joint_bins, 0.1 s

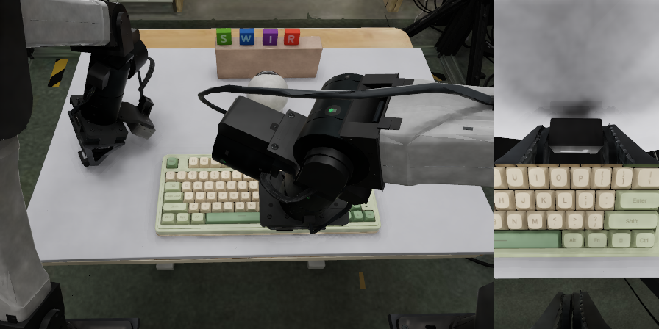R joints 64 91 68 -62 11 63, 157 -38 101, 21 0 -98, 0 -100 0, 0. L joints -8 122 85 -74 -22 47, 317 306 26, -27 41 -87, -86 -51 3, 29. Camera -47 36 550, 54 -2 -84, -2 -100 1

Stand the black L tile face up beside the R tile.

128 128 128 128 128 128 0 128 128 128 128 128 128 60
